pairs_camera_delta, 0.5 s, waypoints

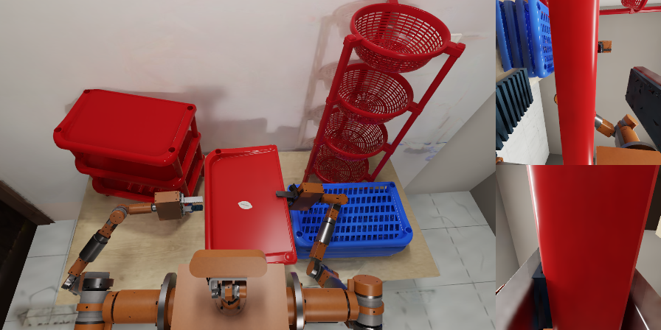R 121 122 1158, -96 -8 -26, -26 56 79, 20. L -192 153 1152, 98 -6 19, 13 -56 -82, 63. Camera 1444, 2 -56 -83

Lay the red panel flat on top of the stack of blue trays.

R: position x=+96 y=+75 z=-11 rotation rx=-1.8 ry=+15.9 rz=+17.8 grip=-20 | L: position x=-61 y=+4 z=-13 rotation rx=+0.0 ry=-0.1 rz=+0.3 grip=-1
